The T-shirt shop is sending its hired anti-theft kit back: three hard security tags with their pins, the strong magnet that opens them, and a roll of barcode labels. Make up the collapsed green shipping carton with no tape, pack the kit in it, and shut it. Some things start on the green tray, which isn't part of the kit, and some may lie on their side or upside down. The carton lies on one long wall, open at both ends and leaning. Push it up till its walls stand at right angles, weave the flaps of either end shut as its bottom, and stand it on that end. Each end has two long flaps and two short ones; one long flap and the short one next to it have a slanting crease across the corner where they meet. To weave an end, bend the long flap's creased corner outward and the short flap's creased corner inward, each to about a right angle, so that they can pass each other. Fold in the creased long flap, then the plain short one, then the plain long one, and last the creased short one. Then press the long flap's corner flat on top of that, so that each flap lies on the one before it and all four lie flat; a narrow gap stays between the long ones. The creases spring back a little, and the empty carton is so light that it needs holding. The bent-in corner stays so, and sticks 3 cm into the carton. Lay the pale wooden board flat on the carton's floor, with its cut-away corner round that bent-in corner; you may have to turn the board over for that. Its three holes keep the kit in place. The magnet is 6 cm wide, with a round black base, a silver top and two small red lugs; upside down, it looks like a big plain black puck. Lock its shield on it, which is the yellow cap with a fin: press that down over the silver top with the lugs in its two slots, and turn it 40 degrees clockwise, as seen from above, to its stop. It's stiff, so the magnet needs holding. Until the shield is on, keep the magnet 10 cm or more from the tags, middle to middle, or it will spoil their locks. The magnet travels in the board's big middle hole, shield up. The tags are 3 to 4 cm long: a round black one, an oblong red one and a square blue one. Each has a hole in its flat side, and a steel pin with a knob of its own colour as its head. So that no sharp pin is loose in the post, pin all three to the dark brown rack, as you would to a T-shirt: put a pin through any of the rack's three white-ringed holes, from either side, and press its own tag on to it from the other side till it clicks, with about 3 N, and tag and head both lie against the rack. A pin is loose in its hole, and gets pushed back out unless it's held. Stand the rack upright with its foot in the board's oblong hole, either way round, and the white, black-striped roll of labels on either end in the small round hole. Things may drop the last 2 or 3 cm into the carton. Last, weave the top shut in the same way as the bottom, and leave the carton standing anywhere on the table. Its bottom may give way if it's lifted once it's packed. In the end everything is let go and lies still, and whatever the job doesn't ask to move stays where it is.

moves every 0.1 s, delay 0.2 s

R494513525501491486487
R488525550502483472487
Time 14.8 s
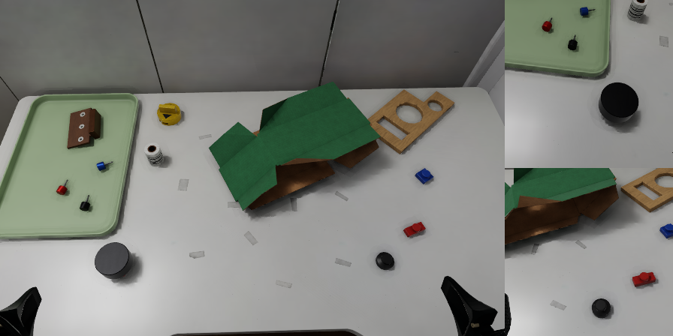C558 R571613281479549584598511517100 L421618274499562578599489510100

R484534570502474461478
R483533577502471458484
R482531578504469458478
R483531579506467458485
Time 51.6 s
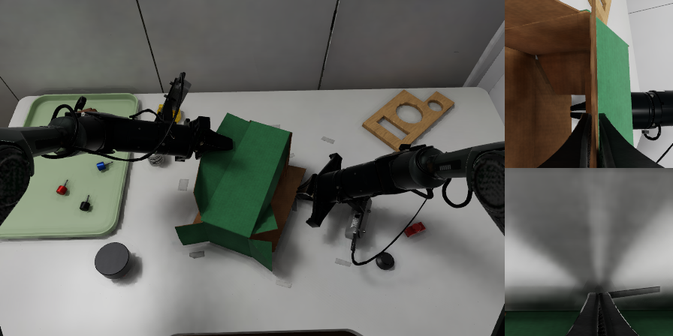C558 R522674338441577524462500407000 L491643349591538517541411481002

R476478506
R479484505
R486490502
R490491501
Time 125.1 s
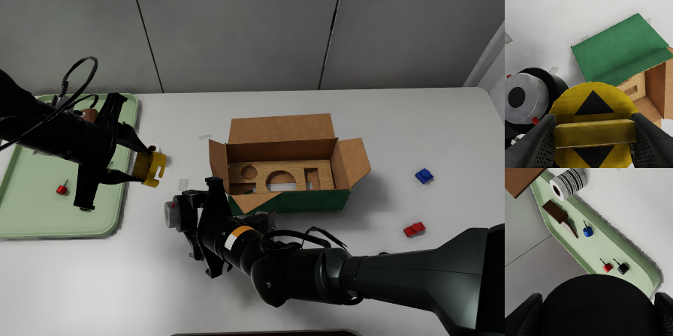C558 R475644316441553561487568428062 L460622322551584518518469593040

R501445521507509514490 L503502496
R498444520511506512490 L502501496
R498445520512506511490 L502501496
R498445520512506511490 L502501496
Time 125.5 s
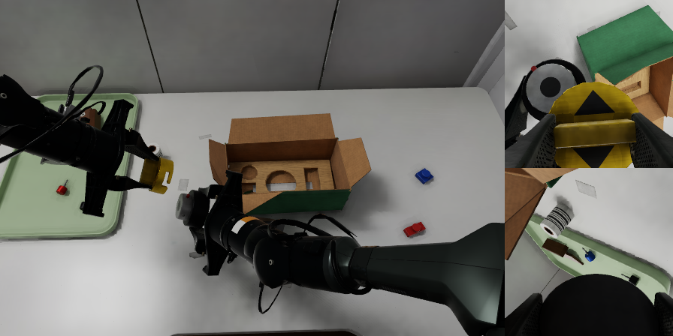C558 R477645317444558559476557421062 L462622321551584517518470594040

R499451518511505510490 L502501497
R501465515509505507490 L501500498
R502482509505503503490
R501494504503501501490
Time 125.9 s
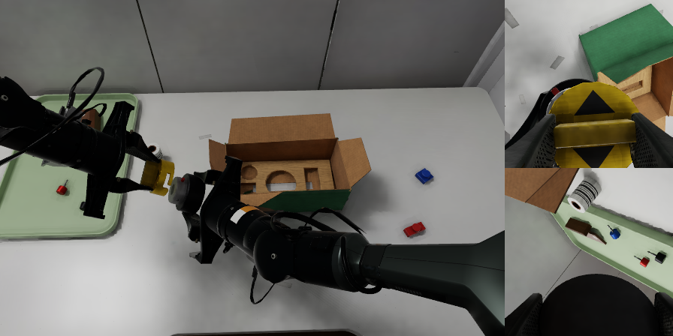C558 R476633321441548565468560427062 L462623320551584517518471594040

hold
hold
hold
R500502499
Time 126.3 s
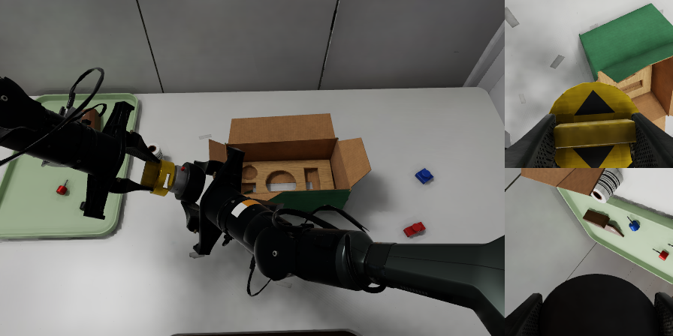C558 R476631322442545567466562429062 L462623320551584517518471594040

R501502499
R501502499
R501502500
hold
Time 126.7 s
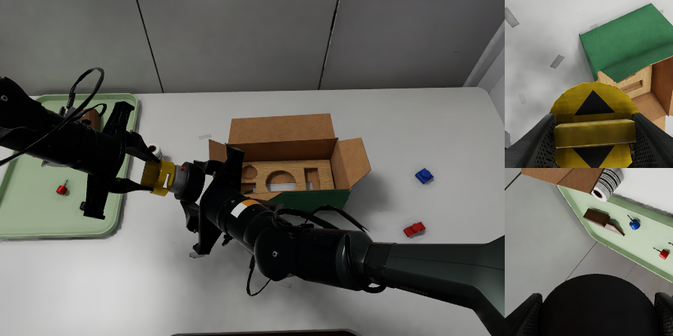C558 R476631322441545567467562429062 L462623320551584517518471594040

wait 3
L499496500
L497492501501501499490
L497493501
L498494501
L498495502
L498496502
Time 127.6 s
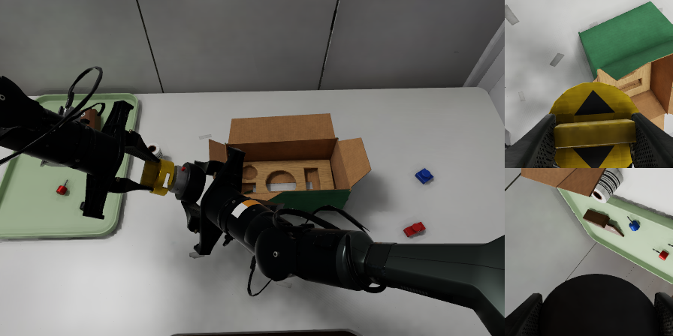C558 R476631322441545567467562429062 L462622320552584517517470594040

L498496502
L498496502
L499497502
L499498501
hold
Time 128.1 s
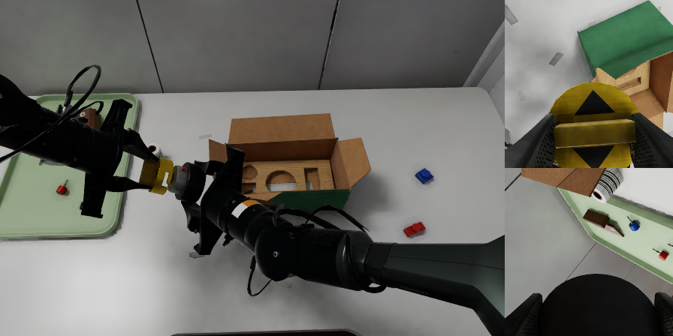C558 R476631322441545567467562429062 L462621320552584517518470594040

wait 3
L503502500
L505505500499500499490
L506505500
L507506500
L508508499
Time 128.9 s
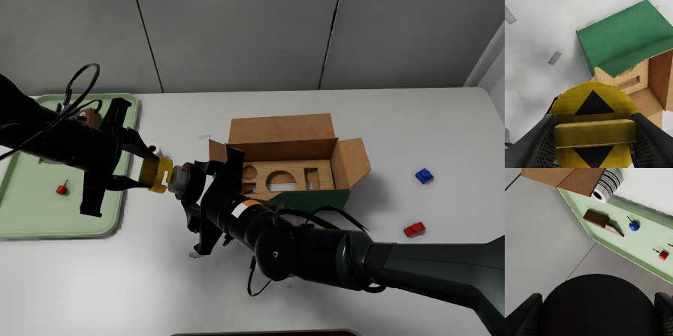C558 R476631322441545567467562429062 L462621320553583517517469594040

L508510500
L510512500
L510513499
L508513499
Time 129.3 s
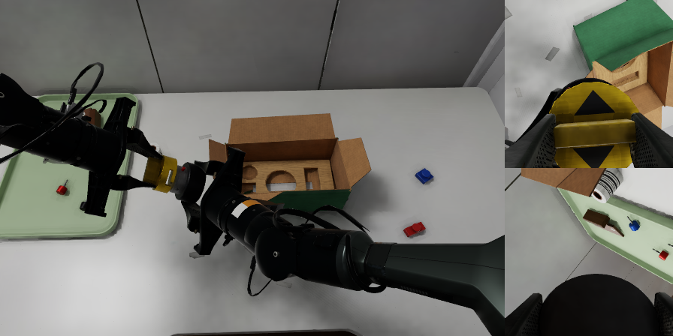C558 R476631322441545567467562429062 L464621320553583518519468593040

L509513498
R498499499 L510513497497500501490
R498498499 L511514496497500501490
R496497498 L511514496496500501490
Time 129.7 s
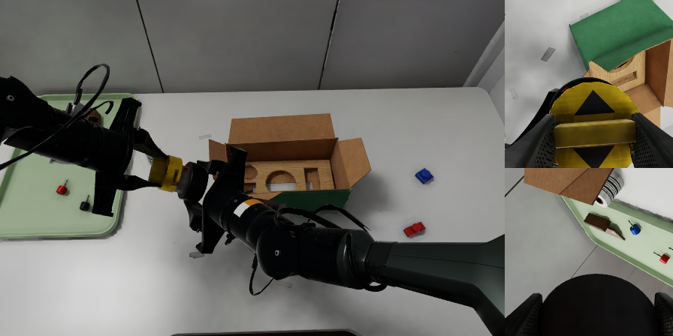C558 R477632323442546568466562429062 L466622321553583519518467593040

R496496498 L511514495496500500490
R495496498 L510513495496500500490
R495495498 L510512495496500499490
R495494498 L510511495496500499490
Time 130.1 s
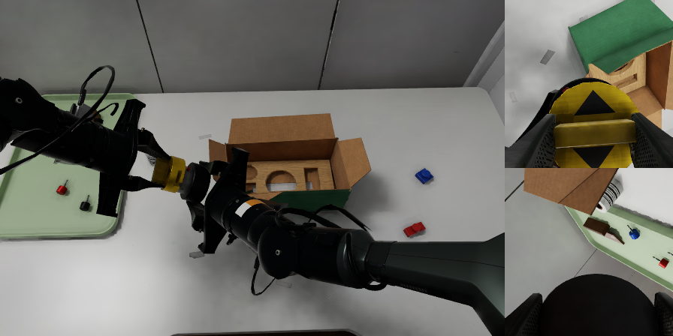C558 R478633323443547567467562429062 L466623321552583519519467592040

R495494498 L510511495496500499490
R496494498 L510511495496500499490
R496495498 L510511495496500499490
R496494498 L509509495496500499490
R496493498 L509508495496500499490
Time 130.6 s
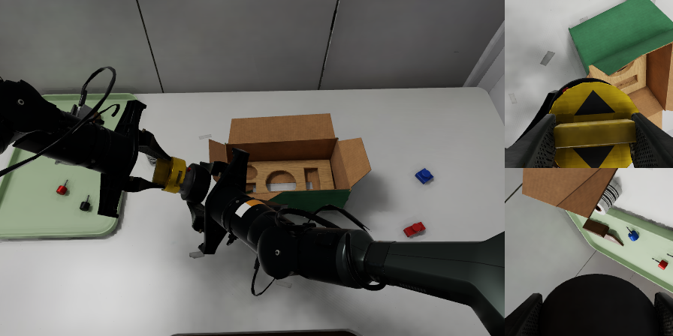C558 R478634323443547567467562429062 L466623321552583519519467592040

R496493498 L509508495496500499490
R496493498 L509508495496500499490
R495493498 L509508495496500499490
R495492498 L508508495496500499490
R495493498 L509508495496500499490
R496492498 L509508495497500499490
R495492498 L509508495497500499490
R495492498 L508508495496500499490
R495492498 L508507495496500499490
R495492498 L508507495496500499490
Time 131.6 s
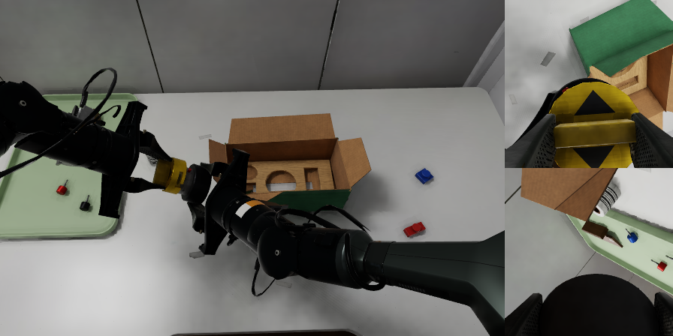C558 R478634323444548567467561429062 L466624321552583519519467593040

R495492498 L502504495496500499490
R495492498 L497500496496500499490
R495492499 L491497496496500499490
R496492500 L487494498
R499493502 L485491499
R502497502 L484490499
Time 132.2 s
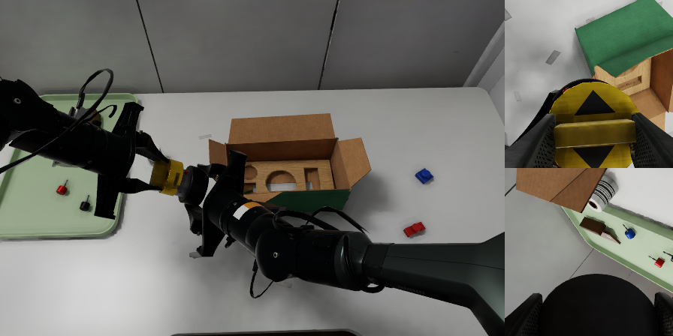C558 R476633322442547567467562428062 L464623321552584517517470594040

R505501502 L491493499
R507506503498502498490 L498497499
R507509503498502498490 L502501499
R507509502498502498490
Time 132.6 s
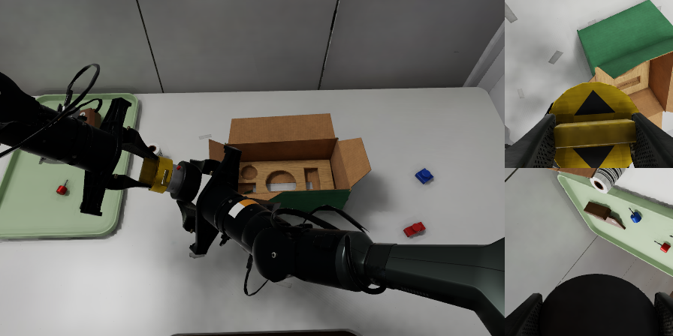C558 R474629322440544567466562429062 L462621320553583516517471594040

R505509501
R505508501
R504507501
R503506501
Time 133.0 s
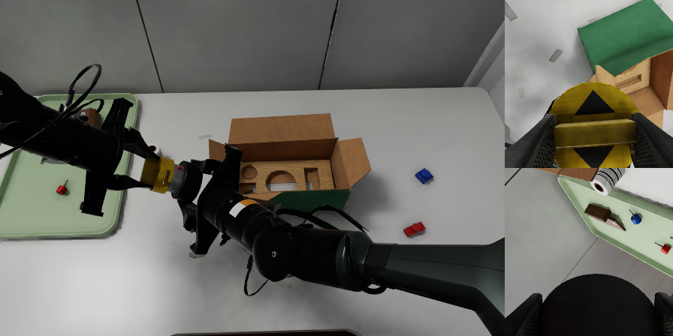C558 R475630322441545567466562429062 L462621320553583516518471594040

R502505500
R501504500
R500503499
hold
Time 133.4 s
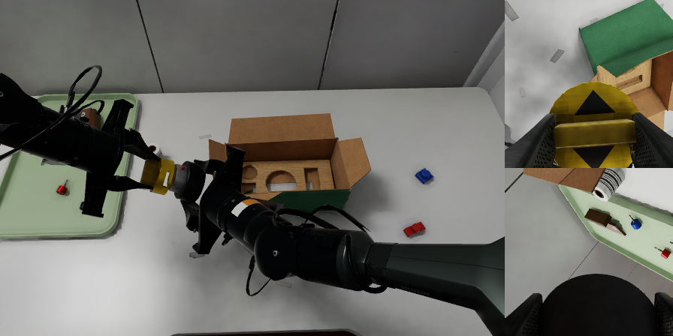C558 R476631322442545567466561429062 L462621320553583516518471594040

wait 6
L501500502500501501490
L502500503499502501490
L503500502
L503501502
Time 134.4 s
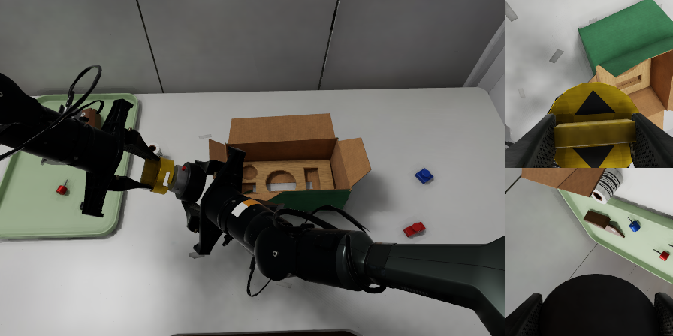C558 R476631322442546567466561429062 L462621320553583516518471594040

L504503501
L505504501
L506505501
L507505501
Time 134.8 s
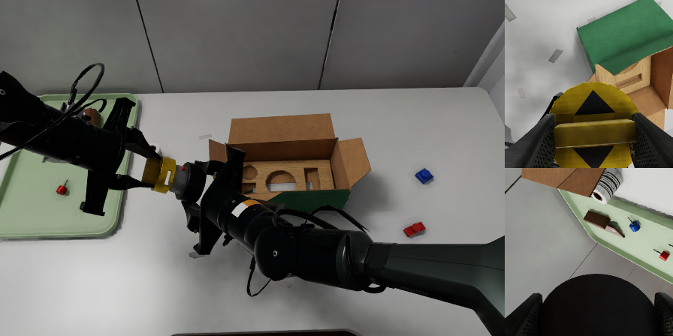C558 R476631322442546567466561429062 L463621320553583515519470594040

L509507502
L509508502
L508508501
L509507500
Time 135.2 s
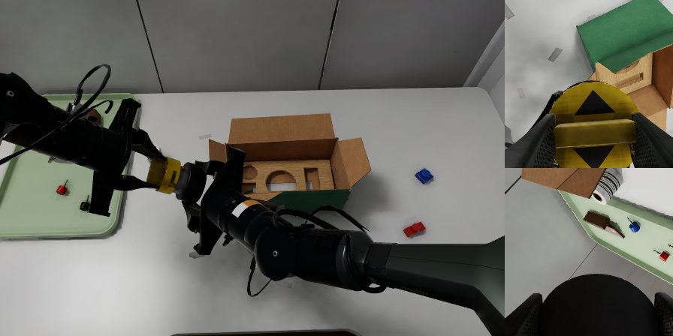C558 R476631323442546567466561429062 L465622320552584516520470593040

L510507500
R499498500 L511508499
R498498499 L511508499
R497497499 L512508498
